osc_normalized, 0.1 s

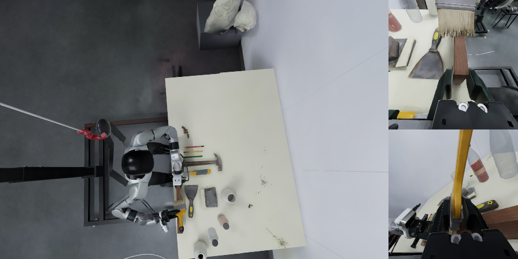R 180 -292 129, 99 13 4, 13 -76 -63, 18. L 183 -160 53, -6 -86 -51, -100 7 0, 22. Camera 283 -45 1360, 3 18 -98, 99 -11 1

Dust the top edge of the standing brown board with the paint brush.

[0.009, 0.057, 0.001, 0.002, 0.000, 0.034, 1.00, 0.000, 0.000, 0.000, 0.000, 0.000, 0.000, 0.99]
